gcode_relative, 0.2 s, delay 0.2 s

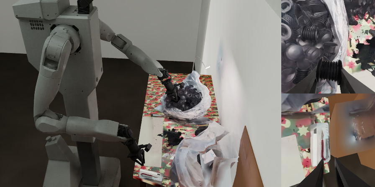R 440 -328 115, 50 -22 -84, -25 -96 10, 21. L 615 242 183, 50 -9 -86, -18 -98 0, 36. Base. Camera 572 -1464 1382, -10 82 -56, 99 12 0

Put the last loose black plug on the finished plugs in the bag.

T1 G91 G1 X0.8 Y-8.5 Z2.2 A-1.1 B-0.2 C-0.3 S20.8
T2 G91 G1 X-9.4 Y30.8 Z-4.9 A1.4 B1.5 C-0.9 S0.0
